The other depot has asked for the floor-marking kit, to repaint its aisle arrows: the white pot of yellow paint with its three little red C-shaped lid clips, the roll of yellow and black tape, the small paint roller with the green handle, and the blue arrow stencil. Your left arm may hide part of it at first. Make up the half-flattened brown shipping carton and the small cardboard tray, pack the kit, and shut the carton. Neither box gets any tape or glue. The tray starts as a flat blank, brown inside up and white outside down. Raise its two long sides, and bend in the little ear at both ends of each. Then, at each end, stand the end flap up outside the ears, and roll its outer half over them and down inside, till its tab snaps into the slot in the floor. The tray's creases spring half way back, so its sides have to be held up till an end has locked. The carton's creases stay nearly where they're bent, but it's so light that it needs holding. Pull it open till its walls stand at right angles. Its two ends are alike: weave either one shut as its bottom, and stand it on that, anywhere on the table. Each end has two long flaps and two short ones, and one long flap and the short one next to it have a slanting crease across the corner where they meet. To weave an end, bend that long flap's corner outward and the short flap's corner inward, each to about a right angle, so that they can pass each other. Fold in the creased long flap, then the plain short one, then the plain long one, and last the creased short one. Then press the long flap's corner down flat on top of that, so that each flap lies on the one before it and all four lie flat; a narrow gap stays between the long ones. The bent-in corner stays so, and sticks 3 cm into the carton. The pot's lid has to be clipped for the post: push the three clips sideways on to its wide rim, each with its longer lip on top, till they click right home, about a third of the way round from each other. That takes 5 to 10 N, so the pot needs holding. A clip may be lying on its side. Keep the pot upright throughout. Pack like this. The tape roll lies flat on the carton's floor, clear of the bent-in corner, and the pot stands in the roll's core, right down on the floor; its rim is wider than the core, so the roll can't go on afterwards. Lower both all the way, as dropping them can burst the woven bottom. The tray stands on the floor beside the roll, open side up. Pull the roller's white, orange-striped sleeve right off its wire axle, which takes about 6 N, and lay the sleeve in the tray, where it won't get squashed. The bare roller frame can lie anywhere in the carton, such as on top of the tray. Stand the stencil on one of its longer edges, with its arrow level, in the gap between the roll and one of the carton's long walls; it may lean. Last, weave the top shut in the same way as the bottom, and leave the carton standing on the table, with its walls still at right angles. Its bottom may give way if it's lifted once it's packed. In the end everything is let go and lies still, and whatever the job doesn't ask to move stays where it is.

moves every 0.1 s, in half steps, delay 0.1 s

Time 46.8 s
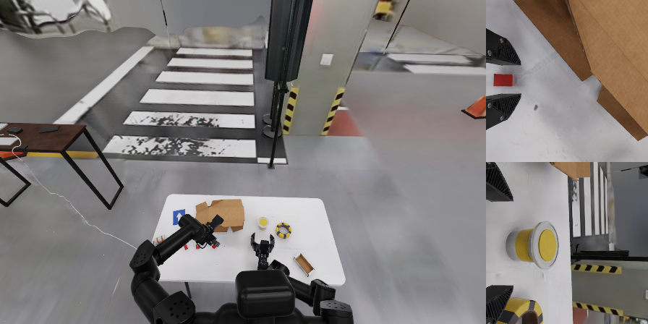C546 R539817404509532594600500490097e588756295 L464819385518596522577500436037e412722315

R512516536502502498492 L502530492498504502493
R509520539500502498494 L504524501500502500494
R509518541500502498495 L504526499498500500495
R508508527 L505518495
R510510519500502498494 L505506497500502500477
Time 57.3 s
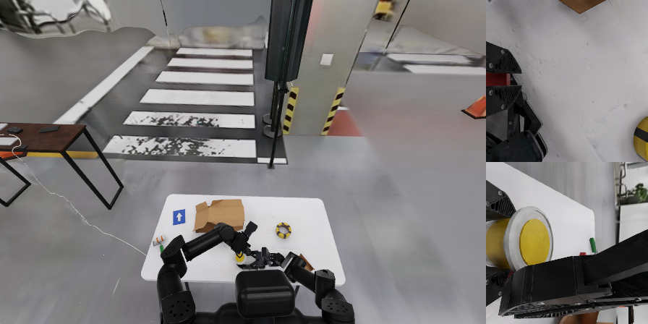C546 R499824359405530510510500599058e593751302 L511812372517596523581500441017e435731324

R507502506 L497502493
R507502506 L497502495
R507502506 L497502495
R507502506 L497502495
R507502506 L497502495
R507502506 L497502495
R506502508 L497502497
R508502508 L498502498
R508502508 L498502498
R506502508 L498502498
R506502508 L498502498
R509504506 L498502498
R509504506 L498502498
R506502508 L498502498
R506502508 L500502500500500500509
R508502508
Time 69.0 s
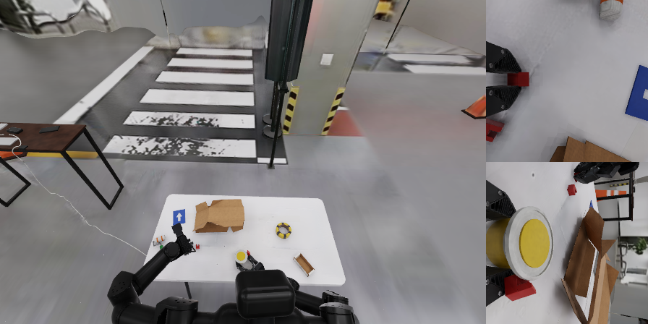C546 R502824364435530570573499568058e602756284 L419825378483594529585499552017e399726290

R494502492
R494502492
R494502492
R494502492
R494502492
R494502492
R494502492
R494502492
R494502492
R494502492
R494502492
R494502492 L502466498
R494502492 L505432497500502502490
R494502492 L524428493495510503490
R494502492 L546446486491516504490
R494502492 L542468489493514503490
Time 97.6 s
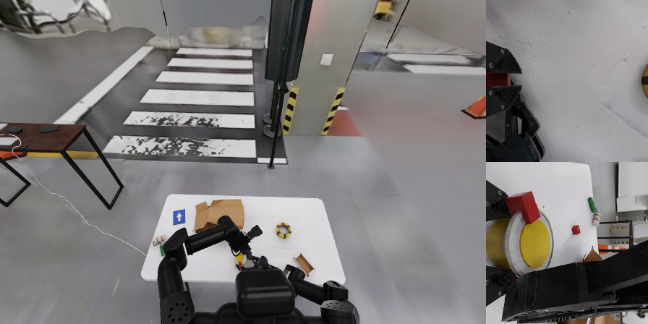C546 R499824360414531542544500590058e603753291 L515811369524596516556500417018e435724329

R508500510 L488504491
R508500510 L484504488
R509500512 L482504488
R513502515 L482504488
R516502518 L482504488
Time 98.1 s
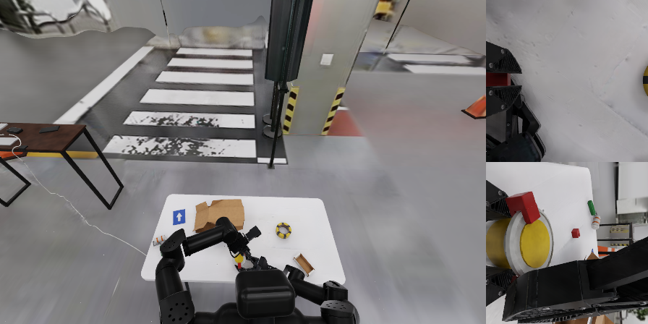C546 R498824359414530540543500591058e603753291 L514811368525596516556500417018e433724328

R518502521 L484504490
R520502521 L487506493
R520502521 L489506493
R522502521 L489506493
R521502523 L490506491
R522502521 L490506491
R520502521 L489506493
R520502521 L489506493
R522502521 L490506491
R521502523 L490506491
R522502521 L489506493
R522502521 L489506493
R521502523 L489506493
R522502521 L498506498
R522502521 L507506504
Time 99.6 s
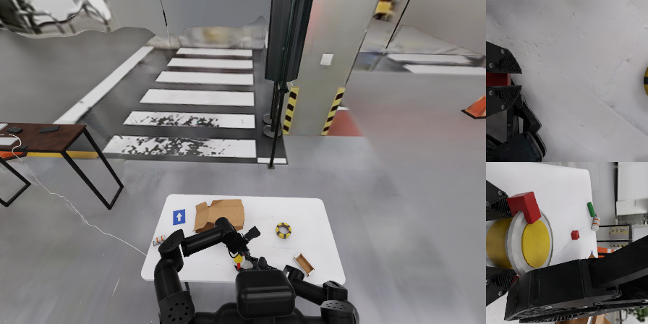C546 R497824358414530540542500591058e603753291 L513811367525596516556500417018e433724328

R520502521 L511506507
R514502518 L509502504
R509502512 L508502502
R506500508 L510502502
R505500507 L511502505
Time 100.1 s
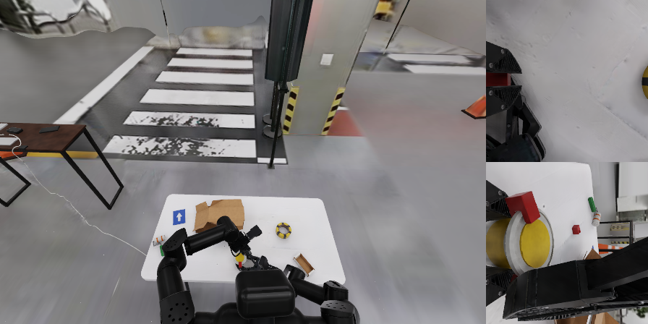C546 R500824361415531542544500590058e603753292 L516812369524596516556500417018e436724329

R505500505 L511502507
R505500505 L509502504
R503500503 L504502499
L500504498
L498504498
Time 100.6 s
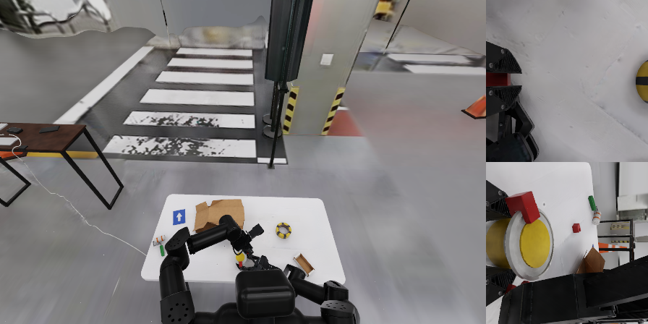C546 R500824361415531543545499590058e603753292 L518812371524596516556500417018e438724330

L499502496
L499502496
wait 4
L498500498
L498500498
L495502497
L491502496
L491502494
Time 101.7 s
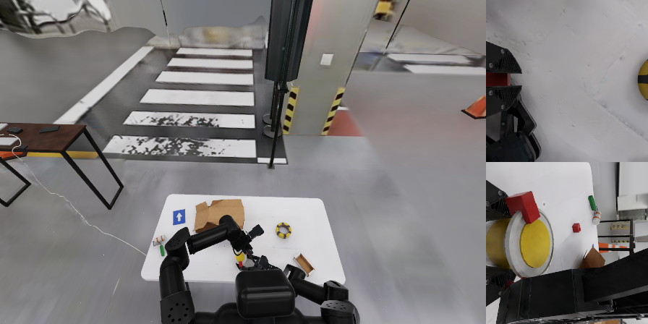C546 R500824361415531543545499589058e603753292 L517812370524596516555500417018e438724330

L491502494
L491502494
L489500495
L487502493
L483502492
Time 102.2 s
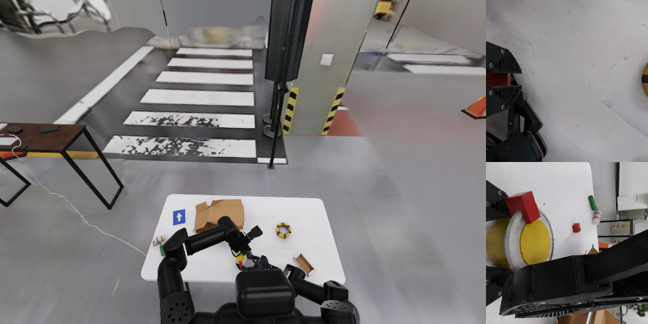C546 R500824361415531542544499590058e603753292 L515812368524596516555500417018e435724329

L482504490
R503500505 L481504492
R505502507 L485504493
R505502505 L491504496
R505500505 L490504498
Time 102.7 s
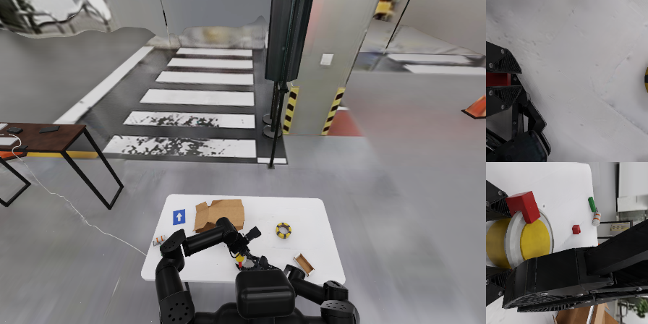C546 R499824361415531542544499590058e603753292 L514812367524596516555500417018e434724328

R505500505 L491504496
R505500505 L491504496
R505502505 L491504496
R505502505 L491504496
R505500505 L491504496
R505500505 L491504496
R505500505 L491504496
R505502505 L491504496
R505502505 L491504496
R505500505 L491504496
R505500505 L494504499500500502514
R505500505 L498504502
R505502505 L502504502500500502513
L509500506500500500506
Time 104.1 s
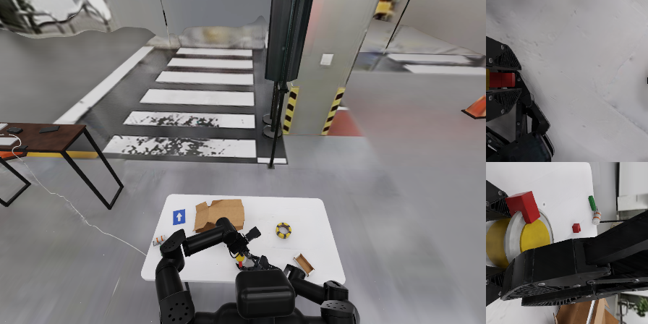C546 R500824361415531543545499590058e603753292 L514812367524596516555500417029e434724328

L508462508
L506426508
L501430515501488496500
L487456513499478494500
L469486509497468493500
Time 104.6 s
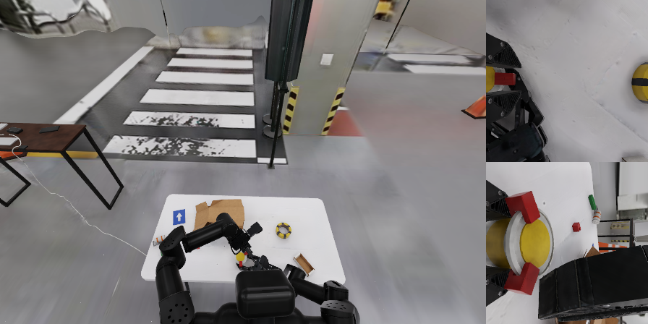C546 R500824362415531543545499589058e603753292 L513801369524596517561499421031e432722328

L468496507497464493500
L464506504497462495500
L464506504497462493500
L462506504497462493500
L462506504497462493500
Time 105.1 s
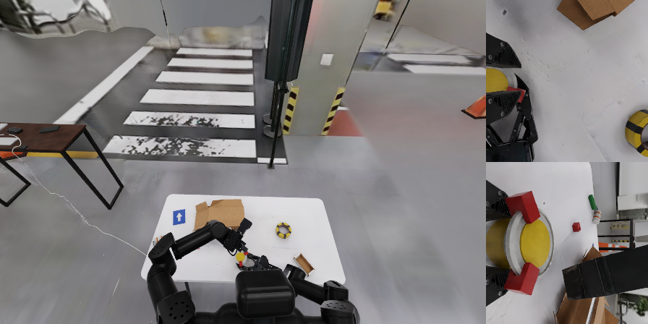C546 R500824362415531543545499589058e603753292 L504802370522595523584494446031e423725322

L465506502495462493500
L463506502495462493500
L462506504497462493500
L462506504497462493500
L462506504495462495505
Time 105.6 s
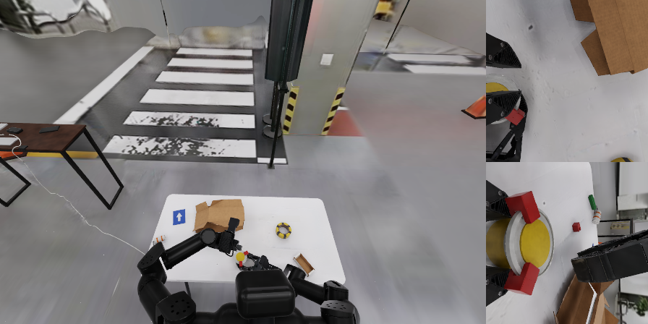C546 R500824362415531543545499589058e603753292 L496803371519594527596487477031e415728313

L462506504495462495505
L462506504497464493500
L460508503495464493500
L460506503495462495500
L460506505495462495500
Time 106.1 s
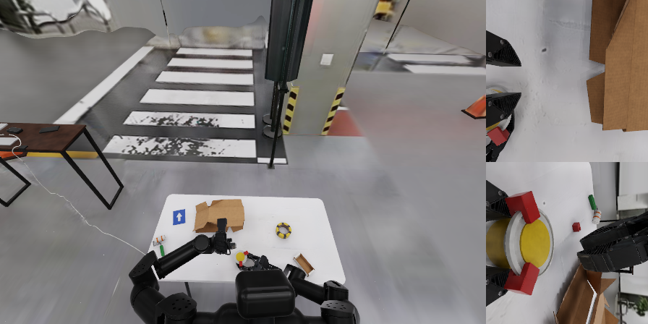C546 R500824362415531543545499589058e603753292 L486805373515594529598481510036e410730305

L460506503494464492500
L458506505494462492500
L457506507493462494500e491512475
L460506505491464494500
L459506507492464492500
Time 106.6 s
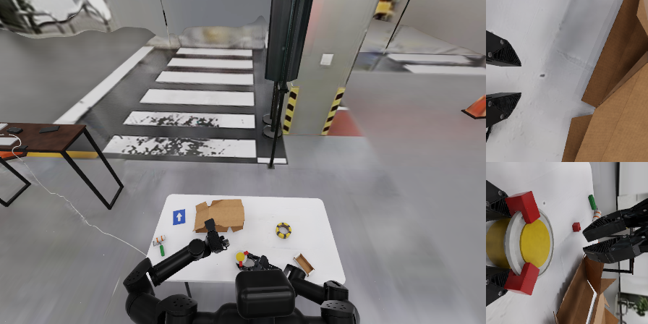C546 R500824362415531543545499589058e603753292 L477806374512595527588477542036e407732300

L455506506492464492500
L454508506489464493505
L453508508489464493505
L453506510490464491500
L451506507490464491500
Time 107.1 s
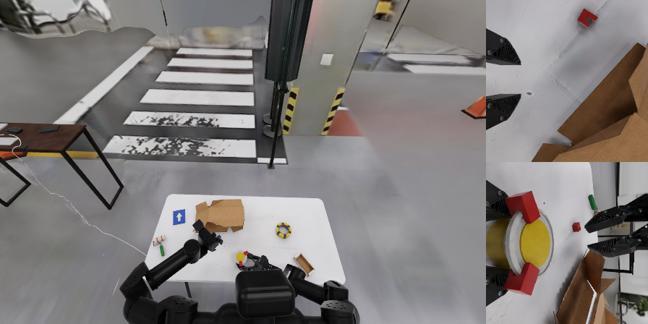C546 R500824362415531543545499589058e603753292 L467808375511597522568476569040e406733296

L451506509487464493500
L453508510486464491500
L452506512488464489500
L453506510488464491500
L453506510486464491500
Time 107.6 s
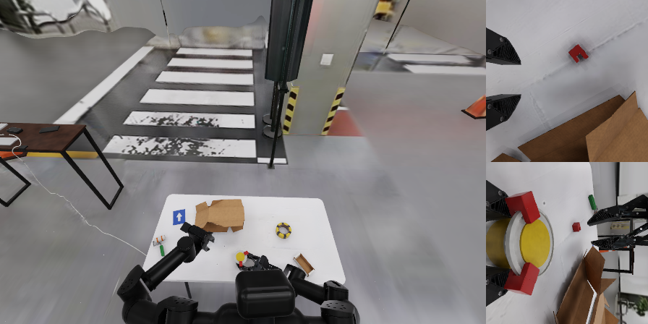C546 R500824362415531543545499589058e603753292 L455810377513598514541481589040e405733295

L452506512486466489500
L452508512486466489500
L452508512486464491500
L459506509486468491505
L465504508490474491505e501496506
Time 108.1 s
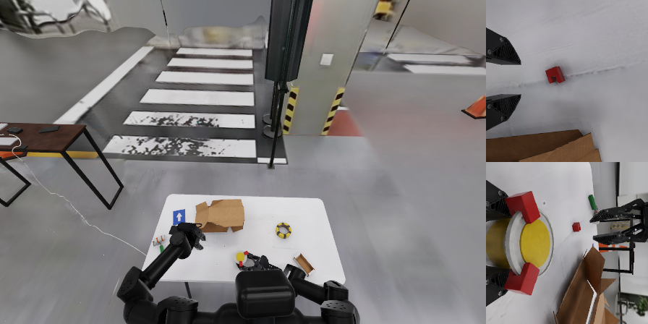C546 R500824362415531543545499589058e603753292 L444812379520598506512491599041e406733295

L469500509492478492500
L480500506497486497500
L482500506497488497500
L485500505497490497500
L481500504495488497500
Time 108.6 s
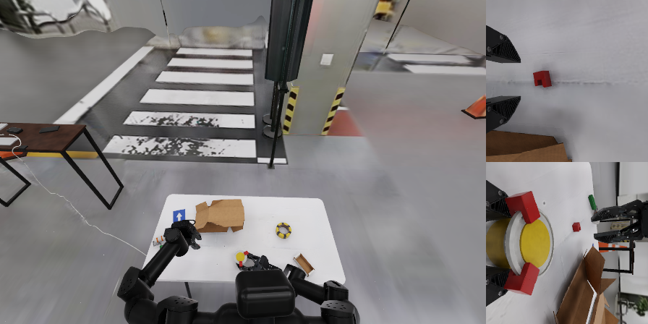C546 R500824362415531543545499589058e603753292 L439812380523597504499496600044e406733296

L485500505495488497500
L484500507497488497500
L486500507497488495500
L491498504497492497500e508512500
L495498503e509512498
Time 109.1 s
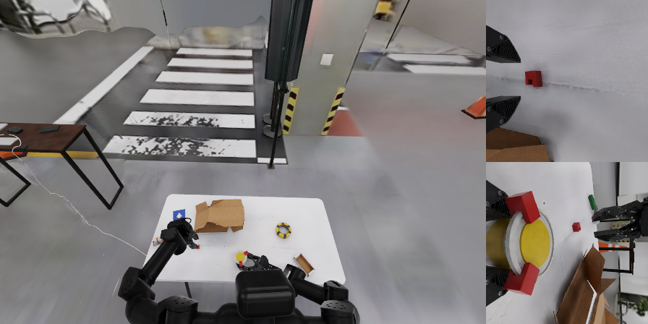C546 R500824362415531543545499589058e603753292 L436812381525597503490500599044e407734297

hold
hold
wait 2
L500522498500496500500
L500538498500494500500
L501538494
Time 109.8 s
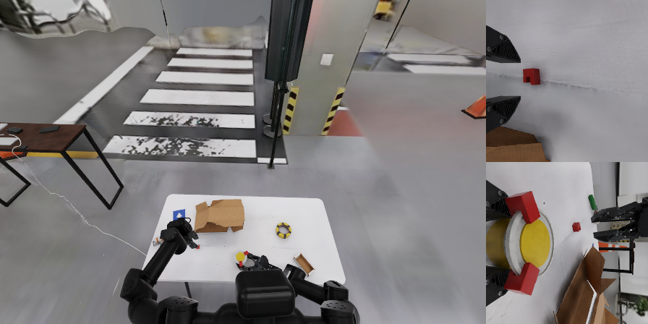C546 R500824362415531543545499589058e603753292 L436816381526597503487500599044e408736297

L499530496500496500500
L500526498
L500524498500496500500
L500518500e513516497
L500516498500498500493e513516497
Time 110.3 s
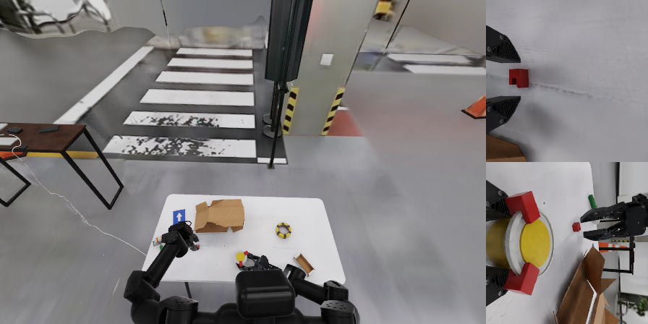C546 R500824362415531543545499589058e603753292 L436822381525597504485500599044e411738297

L502516498500500500493
L500516500500500500495
L502516500
L502508500
L502502502500500500475
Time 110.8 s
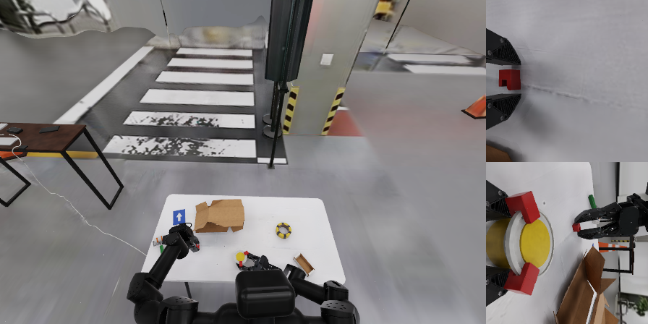C546 R500824362415531543545499589058e603753292 L436826380526597504484500599039e413740296

L502500502500500500475
L502500502500500500481
L500500500500500500490
L500500500500502500490
L500500500500502500490
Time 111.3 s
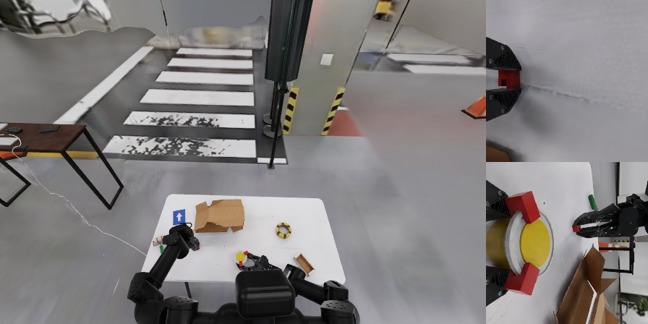C546 R500824362415531543545499589058e603752292 L436826381526597504484500599025e412740297

hold
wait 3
L500482500503502505490
L500464500504506509490
L500470500509514516490
L500488500511518523490
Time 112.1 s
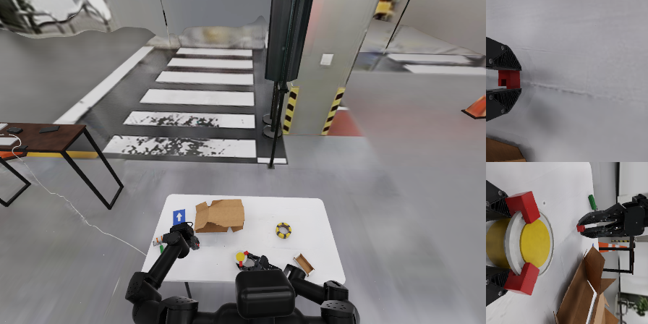C546 R500824362415531543545499589058e603752292 L436821381519598506489496599025e411739296

L503498497513520525490
L502498498513522525490
L500498498514522528490
L502500498514522528490
L505502495513522525490
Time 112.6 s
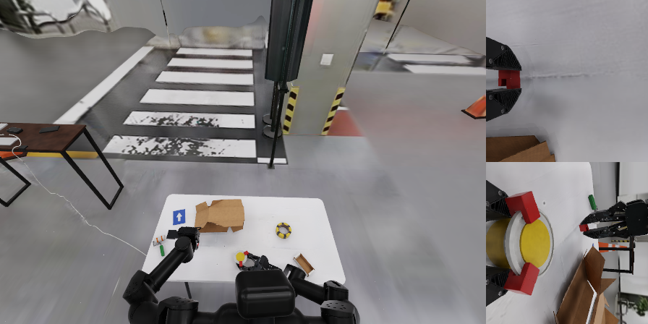C546 R500824362415531543545499589058e603752292 L435820381497599517511484598025e409738294

L503502497513522525490
L500500498514522528490
L503502497514522528490
L503504495512522527490
L503504497512522527490
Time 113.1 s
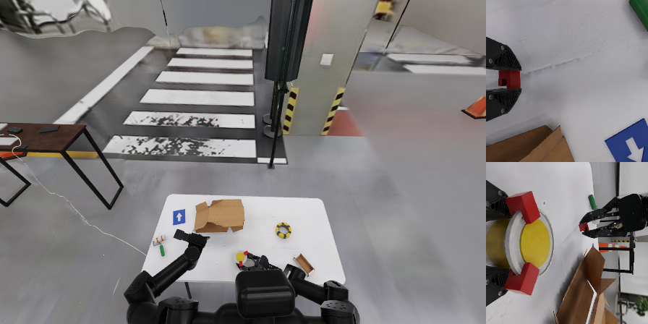C546 R500824362415531543545499589058e603752292 L435820381477592532534477591025e409739292

L503502497514522528490
L503502497514522528490
L503504495512522527490
L503506497512520527490
L505506497512520527490
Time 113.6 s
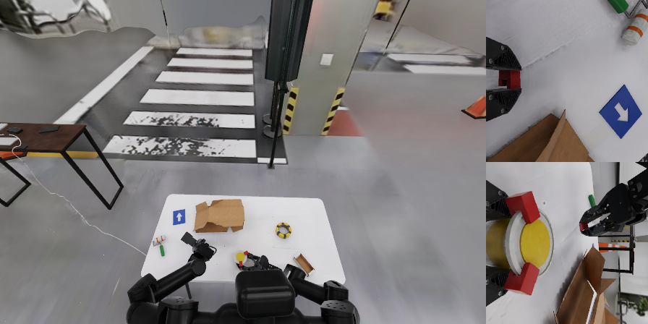C546 R500824362415531543545499589058e603752292 L435820382462579549557478579025e409740291

L505508495513522525490
L503506497513522525490
L501506494512520527490
L503506497512520527490
L503508495511520525490
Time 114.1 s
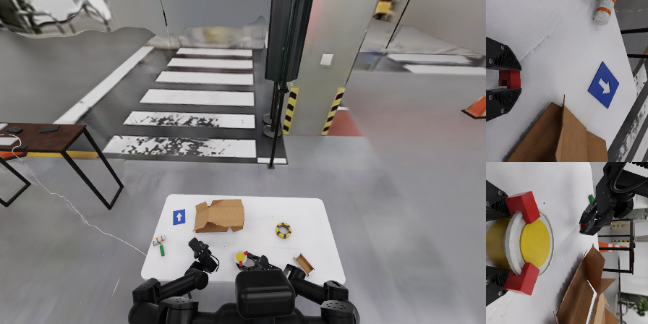C546 R500824362415531543545499589058e603752292 L435820382456562565575486564025e411743289

L503508497511520525490
L503508497511518525490
L503510497511518523490
L502510498512518521490
L501518496505510513490
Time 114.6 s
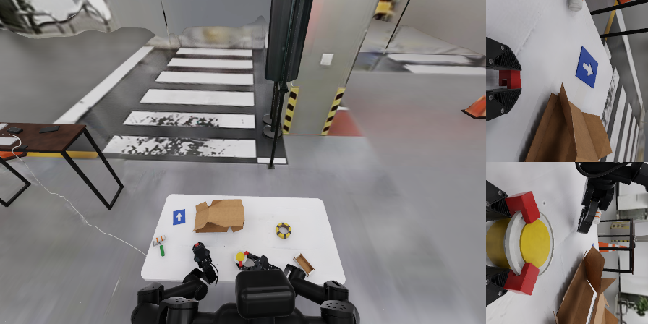C546 R500824362415531543545499589058e603752292 L435821382456544579587498549025e414746288

L503526497503504507490
L504516501502502500514
L502508498
hold
L500500498500500500493
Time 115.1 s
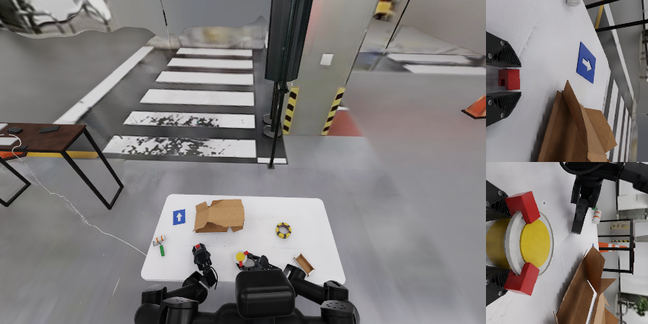C546 R500824362415531543545499589058e603752292 L435825382457542580588500548037e416748287

L500500498500500500490
L500500500500500500492
hold
hold
hold
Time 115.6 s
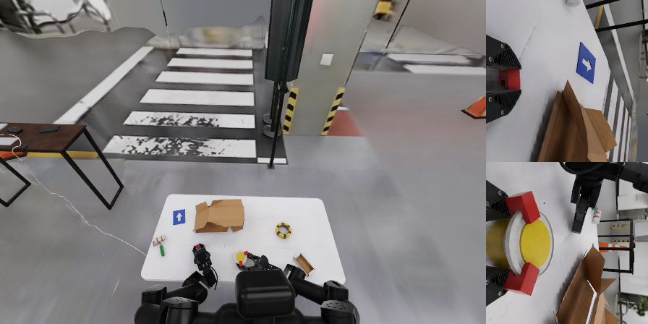C546 R500824362415531543545499589058e603752292 L435824382457542580588500548028e416748287

hold
L500500500500500500512
L500500500500500500512
L500500500500500500509
hold
hold
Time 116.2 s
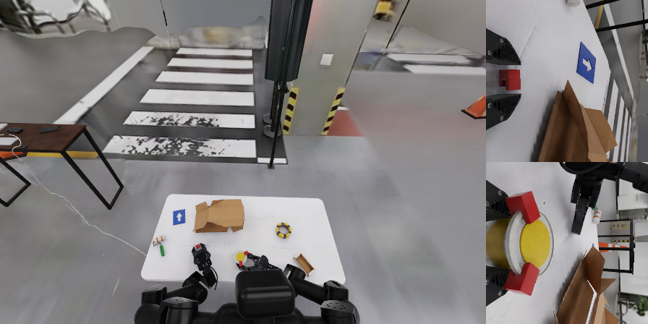C546 R500824362415531543545499589058e603752292 L435825382457542580588500548039e415747287

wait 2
L503476495
L506452491
L506440491
L508440492
L506464493e482488488
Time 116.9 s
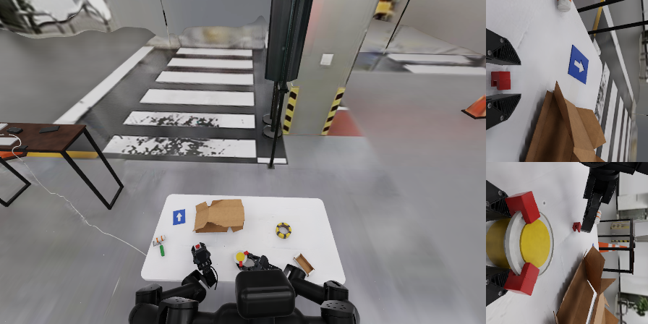C546 R500824362415531543545499589058e603752292 L436814379456542579588500548039e411744287

L504486499e494500488
hold
hold
hold
L500502502491512504500
L500502502480526506500
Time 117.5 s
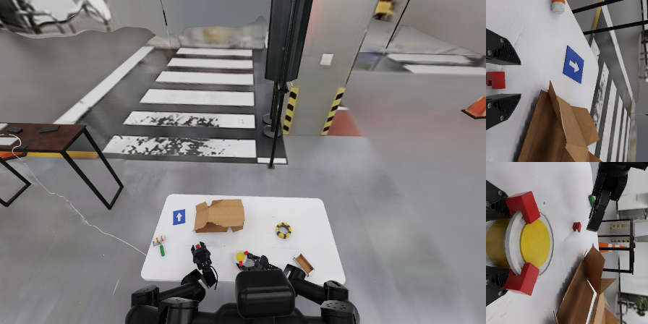C546 R500824362415531543545499589058e603752292 L438814379459544580589501545039e407740286

L491496504478530507500
L495496503478530507500
L497498503478528507500
L495496503478528507500
L495494505478530507500
